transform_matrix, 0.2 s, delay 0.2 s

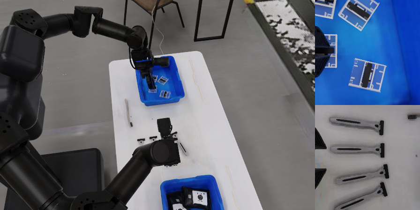R 479 -138 122, 0 38 -92, 100 1 1, 29. L 496 332 27, 20 -4 -98, -19 -98 0, 12. Camera 377 -625 1163, 9 59 -81, 99 -16 0
right matrix: -0.013 1.000 0.001 0.479 0.923 0.012 0.384 -0.138 0.384 0.006 -0.923 0.122; gripper: 0.029
left matrix: 0.961 -0.192 0.200 0.496 -0.189 -0.981 -0.036 0.332 0.203 -0.003 -0.979 0.027; gripper: 0.012

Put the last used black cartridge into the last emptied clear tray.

right matrix: -0.011 1.000 0.001 0.480 0.924 0.010 0.383 -0.138 0.383 0.005 -0.924 0.122; gripper: 0.030
left matrix: 0.961 -0.193 0.198 0.493 -0.190 -0.981 -0.034 0.332 0.200 -0.005 -0.980 0.025; gripper: 0.025
